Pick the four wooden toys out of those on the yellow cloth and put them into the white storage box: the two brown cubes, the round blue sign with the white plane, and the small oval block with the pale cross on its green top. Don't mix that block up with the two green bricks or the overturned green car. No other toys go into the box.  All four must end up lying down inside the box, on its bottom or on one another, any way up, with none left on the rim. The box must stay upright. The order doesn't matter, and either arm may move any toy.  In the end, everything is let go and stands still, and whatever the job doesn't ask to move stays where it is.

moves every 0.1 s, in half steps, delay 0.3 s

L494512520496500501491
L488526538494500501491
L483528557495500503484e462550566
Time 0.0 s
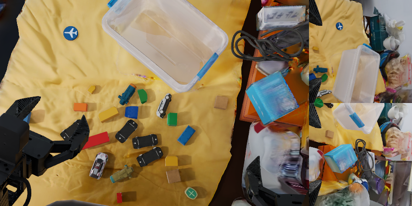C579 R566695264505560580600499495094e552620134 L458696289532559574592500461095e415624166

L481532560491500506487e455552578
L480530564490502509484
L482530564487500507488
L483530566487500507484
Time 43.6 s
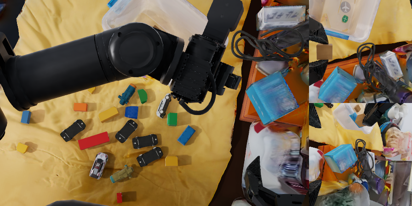C579 R566695264505560580600499495094e552620134 L537701305533592521586479453032e436636274

L454524556501514504490
L458536549500512502490
L462552538499512504490
L467558534499512504490
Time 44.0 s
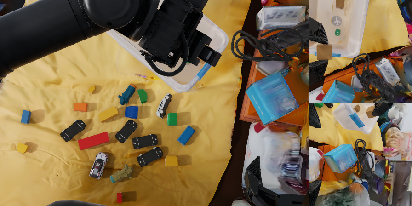C579 R566695264505560580600499495094e552620134 L528700316535592516580480443032e431628281

L474560529499510504490
L475562526499510504490
L480564521499510502490
L480566519499506502490
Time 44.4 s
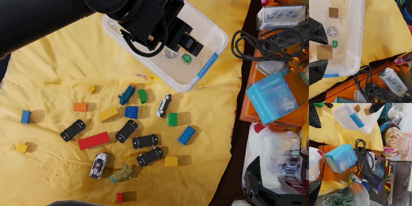C579 R566695264505560580600499495094e552620134 L521710324535593512574480436032e432624284

L483568516e529514493
L487564513
L494542501
L494536501
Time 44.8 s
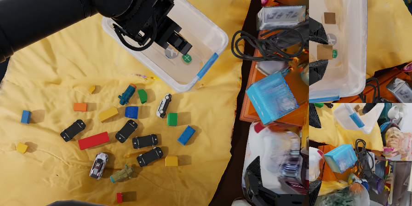C579 R566695264505560580600499495094e552620134 L516723329535593509571481432032e436624285

L497538503
L496530499
L497524497
L500524500
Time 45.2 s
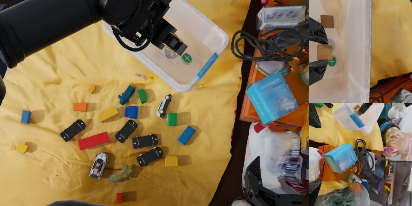C579 R566695264505560580600499495094e552620134 L515732331535593509571480432032e440626283

L501524496
L501520496
L501518496
L499518496
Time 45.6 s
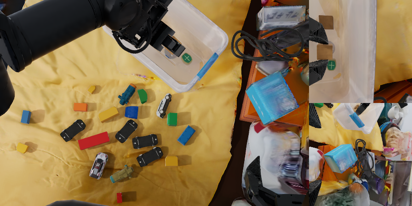C579 R566695264505560580600499495094e552620134 L514736332535593509571481432032e443627283

L499518496
L501516496
L501512496500502500514
L501508496500502500511
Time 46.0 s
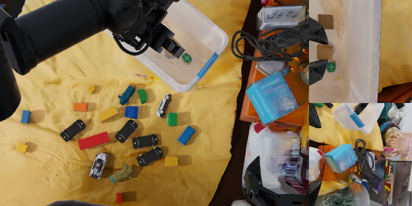C579 R566695264505560580600499495094e552620134 L514739332535593509571481432032e446627282

L501504498500500502508
L503504497
L503502495
hold
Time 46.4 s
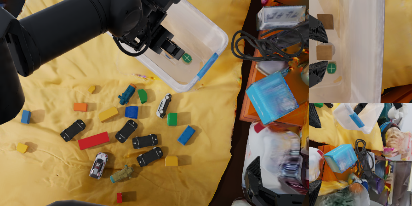C579 R566695264505560580600499495094e552620134 L514741332534593509571481432039e447628282

hold
hold
hold
hold
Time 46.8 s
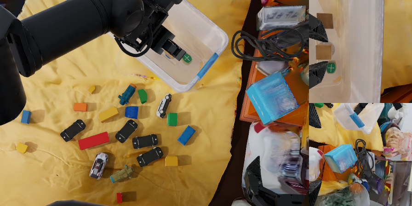C579 R566695264505560580600499495094e552620134 L514741332534594510571481432041e446628282

hold
L496478499
L492456500
L490430502
L493414504
L491400504
L488392503
L487388505
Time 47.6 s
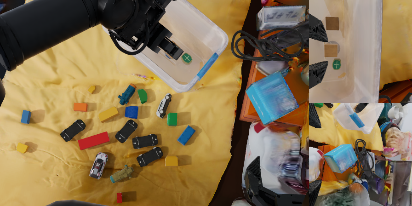C579 R566695264505560580600499495094e552620134 L512732330533594509571481432041e438626283

L487390505
L491414506503500497540e473490500
L493438506504500499540e485496497
L500470498500500498531
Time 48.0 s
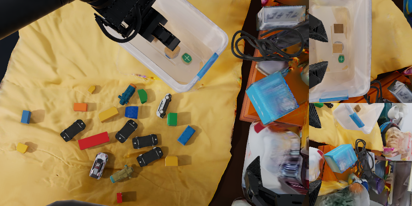C579 R566695264505560580600499495094e552620134 L508711329533594508571481432041e427621285

L500492502500500498513
hold
hold
hold
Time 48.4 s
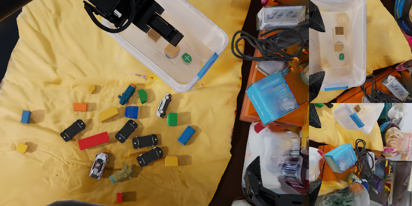C579 R566695264505560580600499495094e552620134 L507700329534594509571481432079e424619285

hold
hold
hold
hold
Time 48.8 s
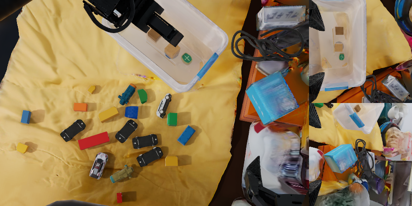C579 R566695264505560580600499495094e552620134 L507700329534594509571481432080e424619285

hold
hold
hold
hold
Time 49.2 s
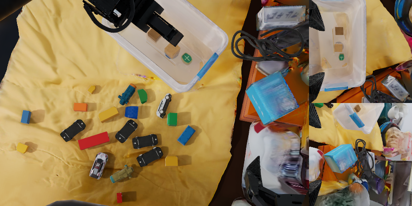C579 R566695264505560580600499495094e552620134 L507700329534594509571481432080e424619285

hold
hold
hold
hold
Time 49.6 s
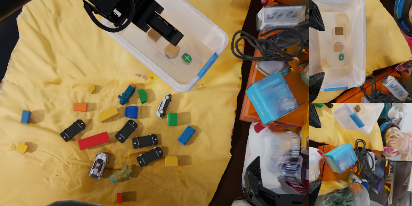C579 R566695264505560580600499495094e552620134 L507700329534593510571481432080e424619285

done
